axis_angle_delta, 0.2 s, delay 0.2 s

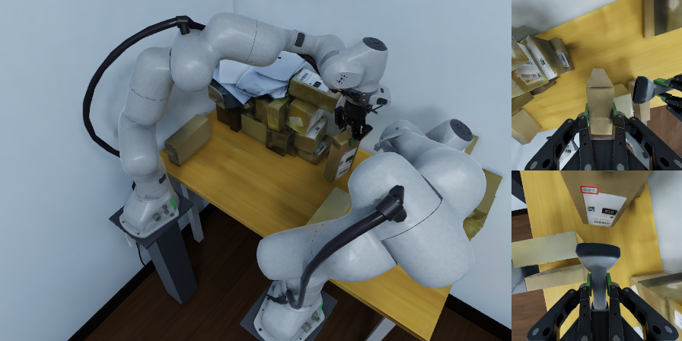R 428 -345 204, 6 36 -93, 99 -14 1, 32. L 465 -177 280, -1 1 -100, -26 -97 0, 44. Camera -408 -445 1113, 52 39 -76, 60 -80 0

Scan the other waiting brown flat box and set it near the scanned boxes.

right gripper: 0.0
left position: -0.2 0.4 -6.7; rotation: -0.37 -0.93 -0.04 1.0; gripper: 0.3
